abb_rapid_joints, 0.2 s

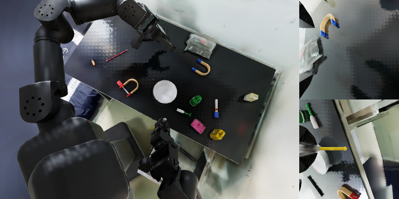R joints -61 -49 69 -144 49 -17 68, 301 31 105, 38 55 -74, -42 82 39, 13. L joints -96 72 -94 -84 -71 -49 4, 553 356 78, 54 -43 -72, 21 90 -39, 82. Camera 228 19 808, 11 19 -98, 87 -49 0
T_ROB_R: MoveAbsJ [-61.0,-49.2,68.9,-144.0,49.1,-17.5,67.7], vmax, fine, tool0;
T_ROB_R: g_MoveTo 13.4;
T_ROB_L: MoveAbsJ [-96.2,72.4,-94.5,-84.0,-70.6,-49.1,4.4], vmax, fine, tool0;
T_ROB_L: g_MoveTo 82.1;

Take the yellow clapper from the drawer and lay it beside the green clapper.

T_ROB_R: MoveAbsJ [-64.2,-45.4,69.5,-143.3,57.3,-27.7,64.0], vmax, fine, tool0;
T_ROB_R: g_MoveTo 0.0;
T_ROB_L: MoveAbsJ [-98.8,72.8,-96.7,-80.3,-90.1,-52.7,19.2], vmax, fine, tool0;
T_ROB_L: g_MoveTo 89.9;
